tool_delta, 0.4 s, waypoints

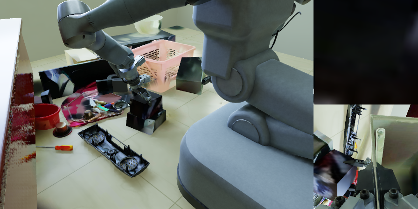R 205 538 1040, -81 29 -51, -6 -90 -43, 3. L -64 649 1056, 27 92 27, 71 0 -71, 95. Camera 780, 0 53 85, 100 0 0

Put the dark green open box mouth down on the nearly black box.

R500500500500499501497 L501499502501500500506
